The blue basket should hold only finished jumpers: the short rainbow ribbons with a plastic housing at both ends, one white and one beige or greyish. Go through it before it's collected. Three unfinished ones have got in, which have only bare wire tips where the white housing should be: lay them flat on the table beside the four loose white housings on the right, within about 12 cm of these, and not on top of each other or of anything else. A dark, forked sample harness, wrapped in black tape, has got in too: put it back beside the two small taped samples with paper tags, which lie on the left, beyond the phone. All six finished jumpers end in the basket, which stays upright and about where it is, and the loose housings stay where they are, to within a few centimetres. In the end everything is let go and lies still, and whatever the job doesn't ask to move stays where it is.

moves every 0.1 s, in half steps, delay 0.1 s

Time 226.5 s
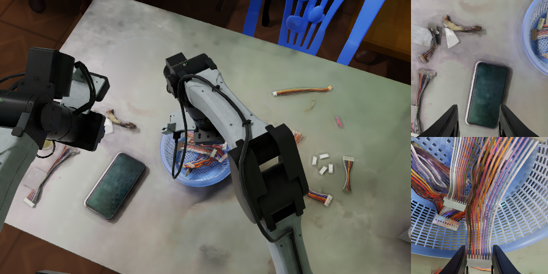C565 R512706338528596494505504600022 L449669328511593535595500469034

R500546500495502495500
R500550500495502495500
R500550498495500495500
R501552496495500495500
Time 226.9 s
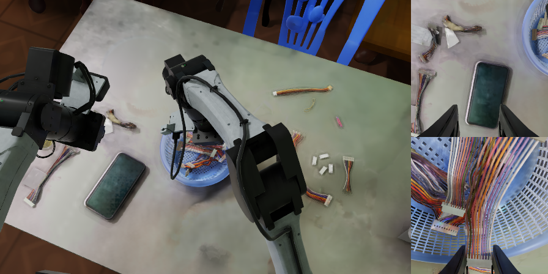C565 R511708339528596495506504600022 L449669328511593535595500469034

R502554491493500493500
R505552487490500492500
R505550487490500492500
R508548488491500494500
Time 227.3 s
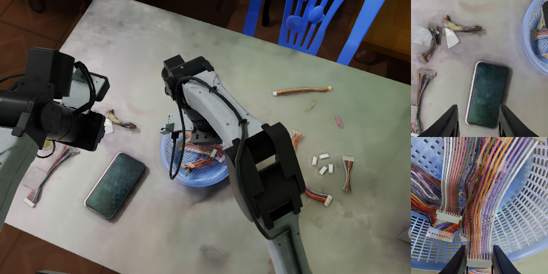C565 R511709339528596496506503600022 L449669328511593535595500469034

R508546488491500494500
R507544486491500494515
R508544488491500494515
R506536489493500493509
